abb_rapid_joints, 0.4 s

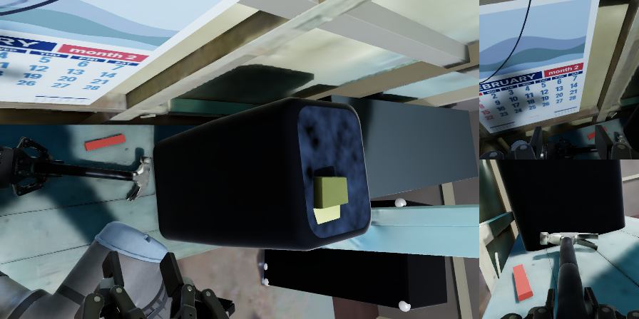R joints -41 -144 -72 -131 53 184, 534 -47 44, -6 -98 -17, -98 9 -20, 31. L joints -86 -63 -74 -85 80 9, 375 52 708, 73 -13 -67, -18 -98 -1, 54. Camera 429 209 1044, 10 -64 -76, -7 -76 64
T_ROB_R: MoveAbsJ [-40.9,-143.9,-72.2,-131.2,52.7,183.9], vmax, fine, tool0;
T_ROB_R: g_MoveTo 31.5;
T_ROB_L: MoveAbsJ [-85.8,-63.4,-74.3,-85.1,79.6,9.4], vmax, fine, tool0;
T_ROB_L: g_MoveTo 54.4;

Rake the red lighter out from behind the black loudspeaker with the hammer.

T_ROB_R: MoveAbsJ [-41.1,-144.6,-72.0,-130.2,52.9,177.4], vmax, fine, tool0;
T_ROB_R: g_MoveTo 0.4;
T_ROB_L: g_MoveTo 54.1;
